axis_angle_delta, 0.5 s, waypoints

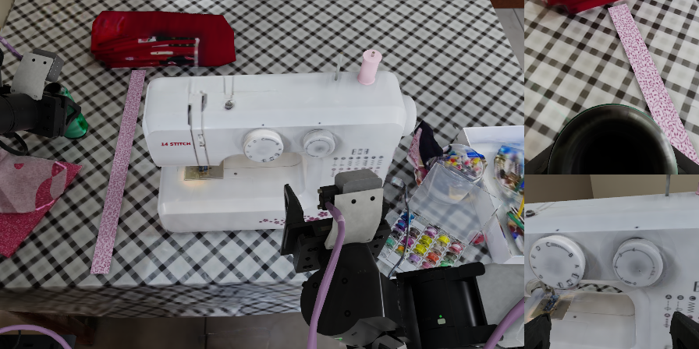R 166 -68 249, 96 22 -15, 21 -97 -9, 68. L 407 353 119, 68 -23 -70, -31 -95 1, 43. Camera -86 4 712, 51 -1 -86, 0 -100 1

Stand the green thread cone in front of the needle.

right position: -0.3 -0.1 0.0; rotation: 0.67 0.06 0.74 1.1; gripper: 6.9
left position: -20.0 -8.9 0.6; rotation: -0.01 -0.08 -1.00 20.9; gripper: 3.1
